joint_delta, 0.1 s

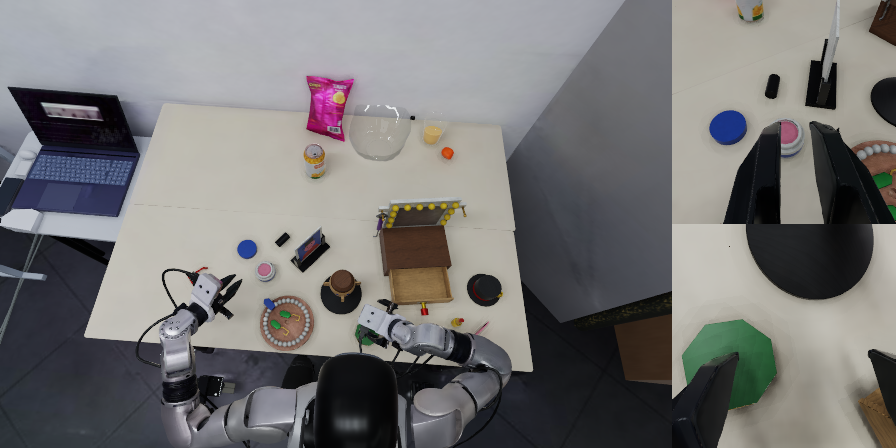R joints -48 -57 45 -47 78 73 -25, 215 -57 59, 37 42 -83, 91 -36 22, 75. L joints 17 58 48 -20 -45 44 -53, 257 284 173, 77 -47 -42, -52 -85 0, 16. Camera 56 42 1001, 40 2 -92, 7 -100 1

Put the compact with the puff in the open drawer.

R497454518495443461653501 L500500500500500500500502
